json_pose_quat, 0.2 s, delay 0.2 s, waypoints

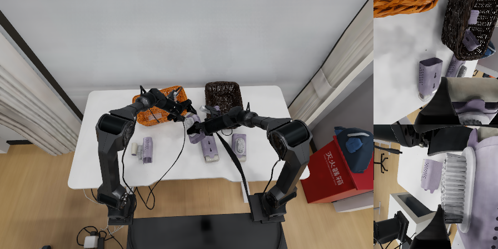R 289 -2 181, 3 74 -67, 23 -66 -72, 66. L 381 18 183, 7 -70 -71, 20 -69 70, 62. Camera -148 47 1014, 50 -2 -87, -1 -100 1
{"right": {"position": [0.289, -0.002, 0.181], "rotation": [0.402, -0.908, -0.100, -0.063], "gripper": 0.066}, "left": {"position": [0.381, 0.018, 0.183], "rotation": [0.380, 0.919, 0.106, -0.007], "gripper": 0.062}}

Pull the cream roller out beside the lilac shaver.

{"right": {"position": [0.287, 0.000, 0.183], "rotation": [0.405, -0.906, -0.111, -0.061], "gripper": 0.025}, "left": {"position": [0.399, 0.026, 0.185], "rotation": [0.375, 0.920, 0.112, -0.001], "gripper": 0.021}}
